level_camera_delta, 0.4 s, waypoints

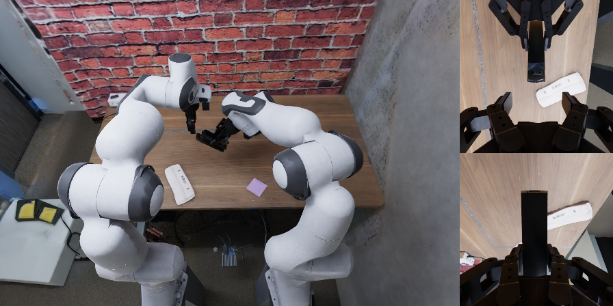R -81 961 707, -68 74 -3, 4 -1 -100, 31. L -162 855 704, 0 100 0, 3 0 -100, 67. Camera 1188, -1 84 55, 100 1 0

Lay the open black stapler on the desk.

R485492505501502505469 L502540505500500500501
